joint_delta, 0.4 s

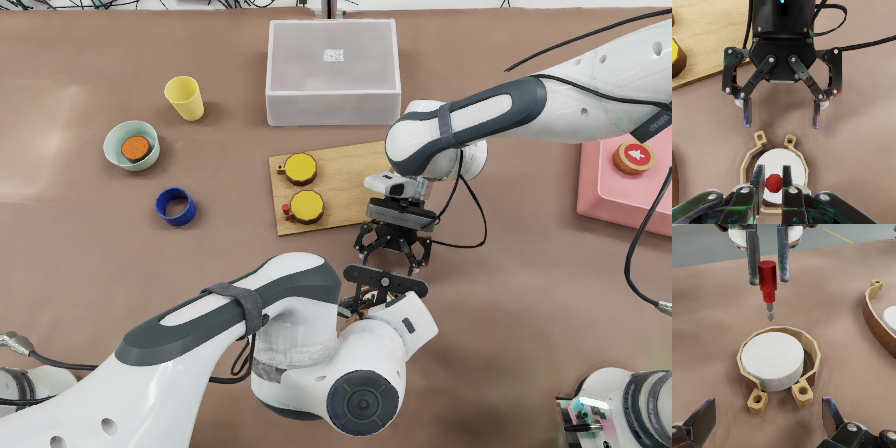R joints 7 45 33 -113 21 118 -139, 243 -108 23, -78 21 -58, 26 97 -1, 84. L joints -124 33 43 -121 10 156 -83, 171 -87 109, 48 -13 -87, -25 -97 1, 13. Camera 19 -15 867, 37 1 -93, 0 -100 0

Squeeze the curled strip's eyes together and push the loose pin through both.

R500511502511504498495501 L497492504485506510513487
